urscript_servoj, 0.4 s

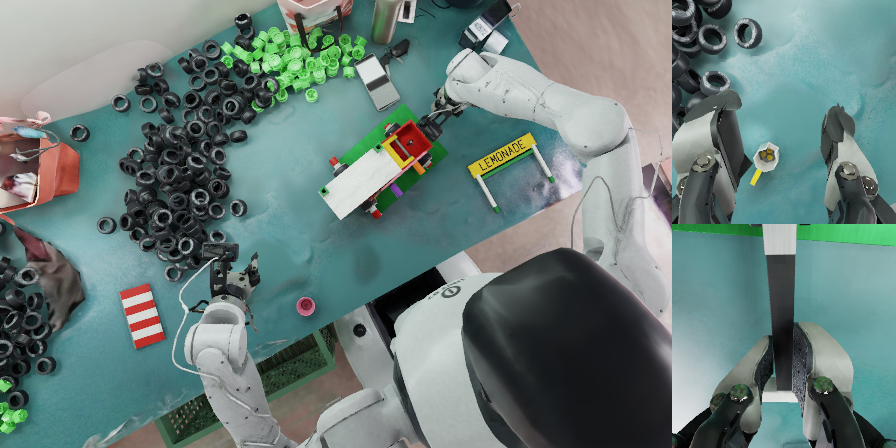R joints 0 -56 -37 -55 -68 -53 1, 483 -312 42, -2 6 -100, 95 30 0, 12. L joints 105 -46 -115 -125 31 -20 -69, 370 340 257, 56 -32 -77, -49 -87 0, 49. Camera 296 130 1265, 4 -2 -100, -48 -88 0
servoj([0.0028, -0.9851, -0.6481, -0.9640, -1.1886, -0.9170, 0.0104]) # right
rq_move(230) # right
servoj([1.8267, -0.8025, -2.0040, -2.1850, 0.5324, -0.3488, -1.1987]) # left
rq_move(151) # left

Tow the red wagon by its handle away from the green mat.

servoj([-0.0030, -1.0025, -0.7452, -0.8298, -1.2417, -0.8885, -0.2266]) # right
rq_move(255) # right
rq_move(150) # left
